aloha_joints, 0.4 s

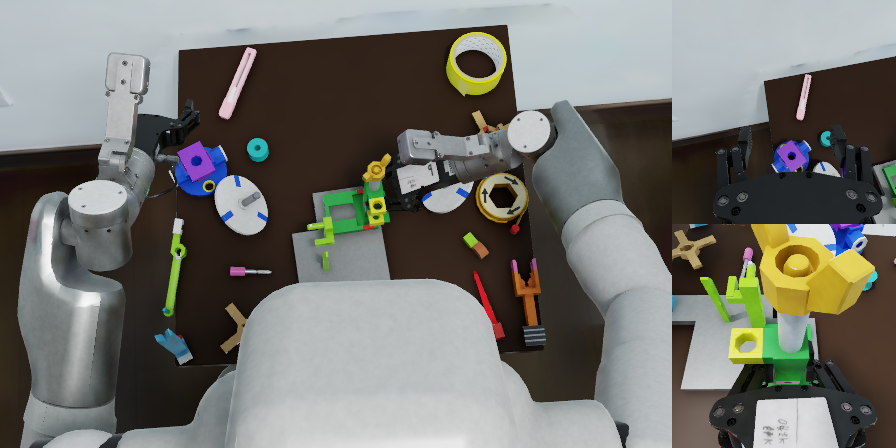R joints 37 20 -52 -36 16 -25 70, 409 -47 100, -11 86 -50, 99 13 0, 24. L joints 7 21 3 -125 -28 61 10, 463 238 305, 80 -8 -59, -12 -99 -2, 70. Camera 10 23 1291, 28 -1 -96, -3 -100 0
[0.117, 0.361, 0.045, -2.180, -0.493, 1.066, 0.175, 1.00, 0.646, 0.352, -0.914, -0.629, 0.275, -0.436, 1.219, 0.34]

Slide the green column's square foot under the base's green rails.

[0.117, 0.361, 0.045, -2.180, -0.493, 1.066, 0.175, 1.00, 0.668, 0.364, -1.028, -0.658, 0.349, -0.419, 1.163, 0.14]
